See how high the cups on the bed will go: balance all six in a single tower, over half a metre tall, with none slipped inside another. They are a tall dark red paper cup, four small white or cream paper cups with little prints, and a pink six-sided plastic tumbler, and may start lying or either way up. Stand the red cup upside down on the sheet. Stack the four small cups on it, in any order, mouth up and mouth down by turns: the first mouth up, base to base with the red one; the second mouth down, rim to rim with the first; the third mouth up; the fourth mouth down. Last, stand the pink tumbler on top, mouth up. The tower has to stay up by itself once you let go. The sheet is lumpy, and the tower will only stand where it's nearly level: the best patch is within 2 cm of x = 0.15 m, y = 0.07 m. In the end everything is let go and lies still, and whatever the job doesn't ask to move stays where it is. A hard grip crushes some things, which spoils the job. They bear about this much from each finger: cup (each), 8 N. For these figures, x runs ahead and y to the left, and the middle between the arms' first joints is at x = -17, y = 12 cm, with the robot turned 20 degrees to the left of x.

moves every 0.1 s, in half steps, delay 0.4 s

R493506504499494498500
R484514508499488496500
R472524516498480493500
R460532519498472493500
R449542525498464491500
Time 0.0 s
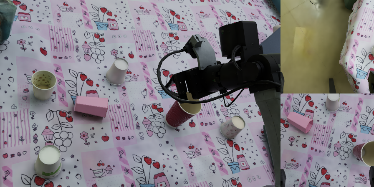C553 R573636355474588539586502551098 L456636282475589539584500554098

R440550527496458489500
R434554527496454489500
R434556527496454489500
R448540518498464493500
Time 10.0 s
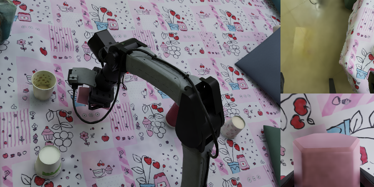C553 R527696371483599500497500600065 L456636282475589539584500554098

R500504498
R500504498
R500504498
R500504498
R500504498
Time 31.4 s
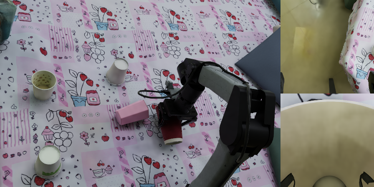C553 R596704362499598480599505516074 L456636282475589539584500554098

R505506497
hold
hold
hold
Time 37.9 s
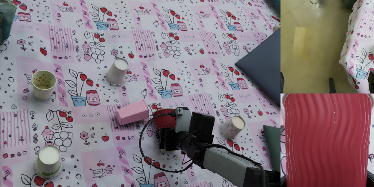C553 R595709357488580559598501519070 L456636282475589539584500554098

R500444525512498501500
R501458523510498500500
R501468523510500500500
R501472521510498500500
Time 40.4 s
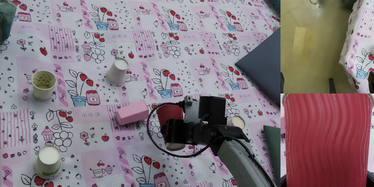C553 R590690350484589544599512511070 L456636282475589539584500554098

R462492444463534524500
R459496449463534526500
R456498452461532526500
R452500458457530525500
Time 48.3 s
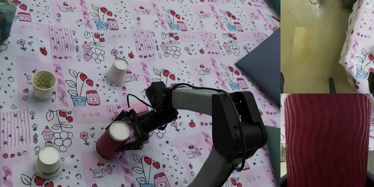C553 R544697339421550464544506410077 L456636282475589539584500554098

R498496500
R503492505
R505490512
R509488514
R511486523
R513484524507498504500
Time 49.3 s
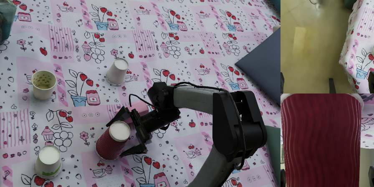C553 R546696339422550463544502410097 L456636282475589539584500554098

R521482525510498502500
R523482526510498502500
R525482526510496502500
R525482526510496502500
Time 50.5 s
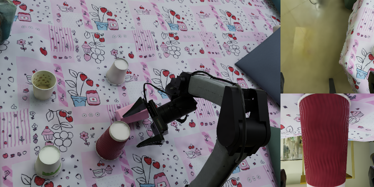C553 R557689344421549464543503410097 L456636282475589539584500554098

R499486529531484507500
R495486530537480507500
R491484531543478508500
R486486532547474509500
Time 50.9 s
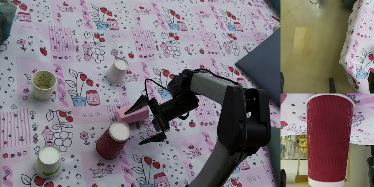C553 R558688346422551464547511412097 L456636282475589539584500554098

R480484534551472510500
R473482535555470511500
R471480534555470511500
R467478535555470511500
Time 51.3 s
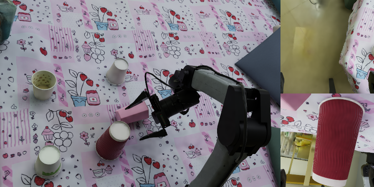C553 R558687350422554467552525419097 L456636282475589539584500554098

R462476538555470511500
R453476540555472511500
R445476540554472513500
R437482540553472513500
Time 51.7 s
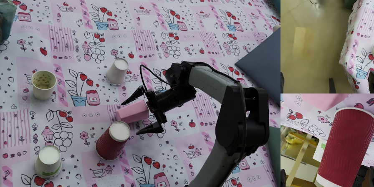C553 R554687353424557469561544434097 L456636282475589539584500554098

R429486541552472514500
R432494537550474516500
R437502532545474517500
R444506528541474516500
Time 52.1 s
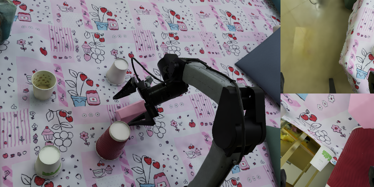C553 R547686359425561474565562456097 L456636282475589539584500554098

R447506524541474516500
R449502523543472517500
R452502519545472519500
R455502516545472519500
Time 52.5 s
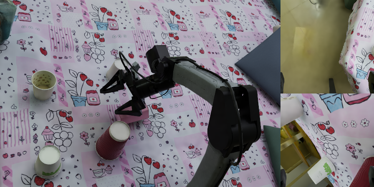C553 R538687365423561481564575483097 L456636282475589539584500554098

R456502510543472518500
R460506503541470516500
R464512497539470516500
R464514497542470514500
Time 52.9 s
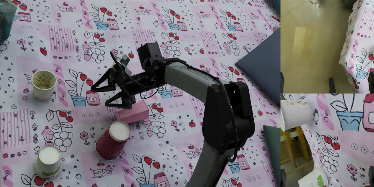C553 R531689370421559486559580509097 L456636282475589539584500554098

R466512496542470514500
R466510494542470514500
R466510494544472515500
R469510493544472515500
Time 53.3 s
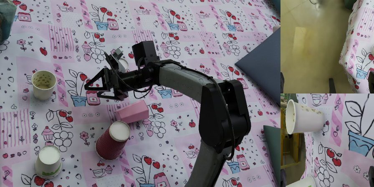C553 R525690374418556490550579535097 L456636282475589539584500554098

R469510491542472514500
R469510491542472514500
R469508491542472512500
R472508487542472512500
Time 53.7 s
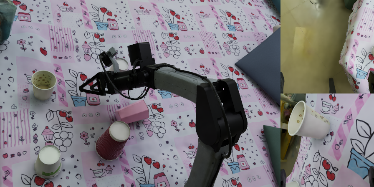C553 R520691376415553494539571559097 L456636282475589539584500554098

R472506487544472513500
R472506487544472513500
R475508486545472511500
R481508485531478507500
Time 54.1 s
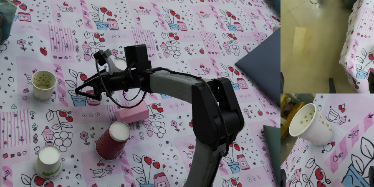C553 R516691378413548496528556578097 L456636282475589539584500554098

R481506485531480507500
R479504487536480511500
R477504484536478511500
R480508481533478508500
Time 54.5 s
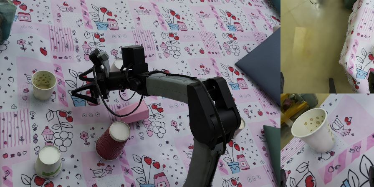C553 R513691378410544497515536592097 L456636282475589539584500554098

R482508481529480507500
R483506484527482507500
R487508485518486504500
R490508483510490502500
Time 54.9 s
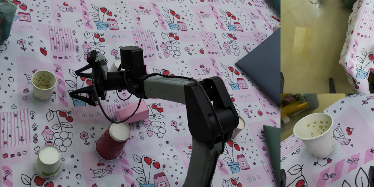C553 R511691379409540499508520598097 L456636282475589539584500554098

R492508484504492501500
R492508484501492502500
R493506486500494502500
R493506486500494502500
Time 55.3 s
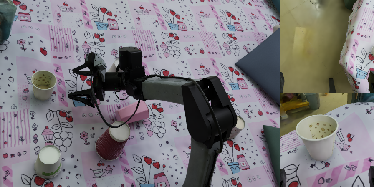C553 R509691379408538499502507600097 L456636282475589539584500554098

R495506488
R496502493
R497500497
R498500500
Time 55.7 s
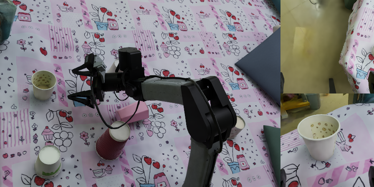C553 R509691378408538499501506600097 L456636282475589539584500554098

hold
hold
hold
hold
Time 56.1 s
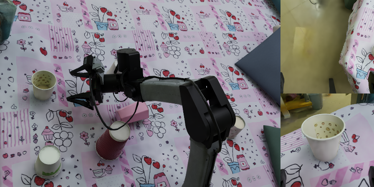C553 R508691377407538497499506600097 L456636282475589539584500554098

R481504495
R463508491502498500500
R443516488
R436520499500502498500
R454508514502506499500
R461498524504508499500
R462492530504510501500
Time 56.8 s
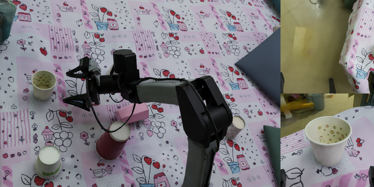C553 R505693374407537494496505600097 L456636282475589539584500554098

R458492529504508501500
R460496521502508500500
R472492522502508500500
R476490523502508500500
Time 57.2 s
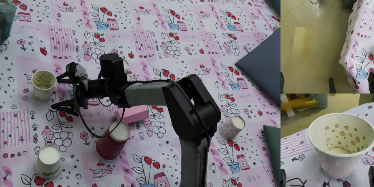C553 R497697372408538493494505600097 L456636282475589539584500554098

R477488525502508500500
R474490525504508501500
R478488524504506501500
R478488522504506501500
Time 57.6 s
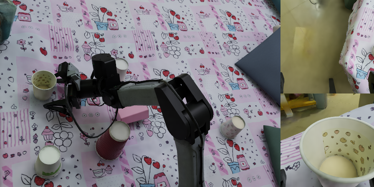C553 R493699372408538493495506600097 L456636282475589539584500554098

R478488524504506501500
R478490522502506500500
R483488521502506500500
R487486521501506502500
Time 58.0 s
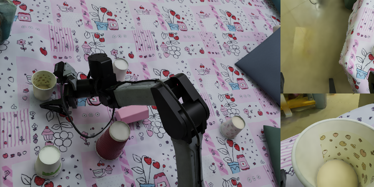C553 R490700373408538493495506600097 L456636282475589539584500554098

R489484522503506503500
R491484522504506501500
R491484520504506501500
R491482520504506501500
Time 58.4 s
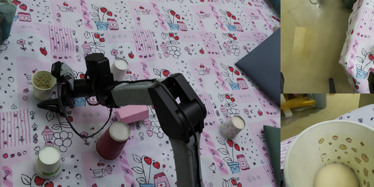C553 R488701373408538493495506600097 L456636282475589539584500554098

R494488515502506500500
R496494509
R499496506
R500496502
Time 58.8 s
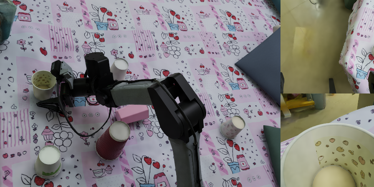C553 R488700374408538494496505600097 L456636282475589539584500554098

hold
hold
hold
R500498498500500500462
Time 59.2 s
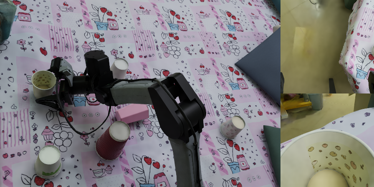C553 R487699376407538497498504600097 L456636282475589539584500554098

R500498498500500500462
R500498498500500500481
hold
hold
hold
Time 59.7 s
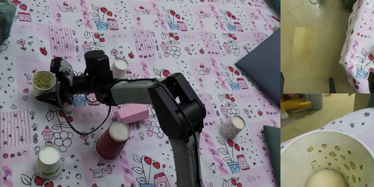C553 R487699376407538497498504600061 L456636282475589539584500554098

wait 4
R500482500
R500468500
R500444500
R497422503
R494414507507498506500
R491416510510498509500
R491436510508498508500
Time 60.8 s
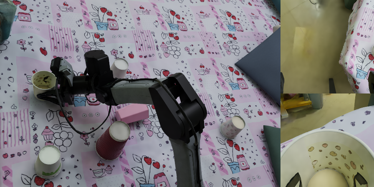C553 R488699375408539496498507600060 L456636282475589539584500554098

R494456507507498506500
R495466505507498506500
R495466505507498506500
R494466507507498506500
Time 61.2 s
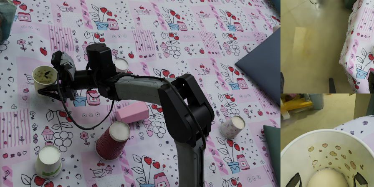C553 R488691375408540496499507600060 L456636282475589539584500554098

R494466507507498506500
R495470505507498506500
R497478503505498505500
R500490500
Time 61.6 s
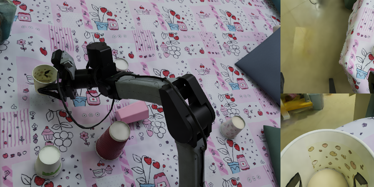C553 R488690375408540496499507600060 L456636282475589539584500554098

hold
hold
hold
hold
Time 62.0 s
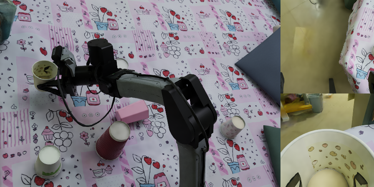C553 R487687376408538497498505600060 L456636282475589539584500554098

hold
hold
hold
hold
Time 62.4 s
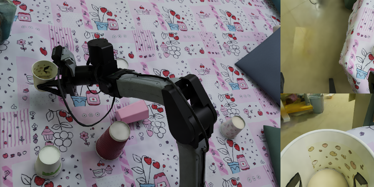C553 R487686375407537496497505600060 L456636282475589539584500554098

R515494495499504498500
R531486489499506496500
R553476476500510492500
R571480470499512487500
R559498483498512489500
R562506482499514487500
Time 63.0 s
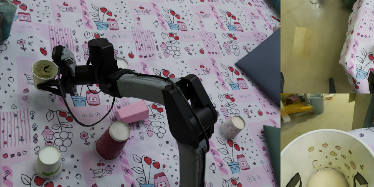C553 R488684374407537496497503600060 L456636282475589539584500554098

R569514471495516485500
R572512466495516485500
R572502466499516485500
R575508460497516485500
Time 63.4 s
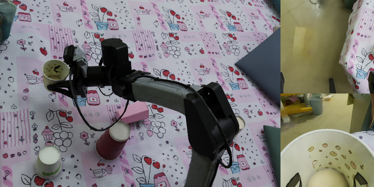C553 R495676370407538499500501600060 L456636282475589539584500554098

R576514458497514485500
R576514458497514485500
R578514457497516487500
R576514458497516487500
